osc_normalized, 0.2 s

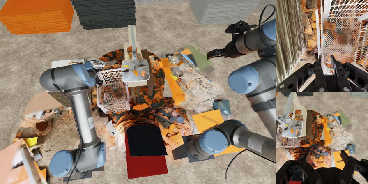R 375 -450 427, 50 -1 -87, -3 -100 0, 88. L 692 326 -185, 2 -1 -100, 4 -100 1, 31. Camera -74 17 934, 50 -6 -86, -13 -99 0

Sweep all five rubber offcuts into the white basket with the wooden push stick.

[0.000, 0.000, 0.000, 0.000, 0.000, 0.000, -1.00, 0.000, -0.002, 0.047, -0.008, -0.002, 0.000, 0.30]
